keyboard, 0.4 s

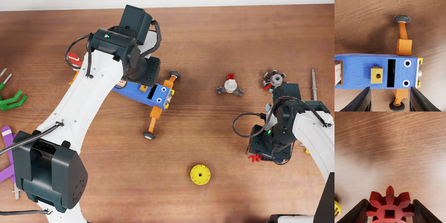R 236 841 199, -22 97 -11, 94 18 -29, 43. L -59 726 377, 20 95 26, 95 -12 -30, 39. Camera 904, -1 93 36, 100 1 0

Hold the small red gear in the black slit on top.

R> d2 r16 w16 k3 e7 j7 x43 L> d49 r20 s17 i3 q3 l7 x5
